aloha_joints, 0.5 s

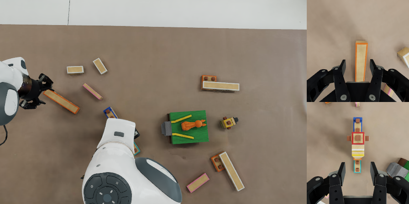R joints 29 9 22 -101 -11 123 22, 431 101 231, 22 13 -97, 57 -82 1, 48. L joints -2 14 0 -114 -3 127 -57, 594 415 67, -2 -3 -100, 86 -51 0, 58. Camera 452 1 864, 15 -2 -99, 0 -100 2
[-0.041, 0.237, -0.004, -1.984, -0.046, 2.211, -0.990, 0.67, 0.512, 0.158, 0.389, -1.768, -0.190, 2.144, 0.390, 0.55]

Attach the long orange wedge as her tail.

[-0.047, 0.290, -0.001, -1.969, -0.020, 2.266, -0.991, 0.67, 0.512, 0.158, 0.389, -1.768, -0.190, 2.144, 0.390, 0.54]
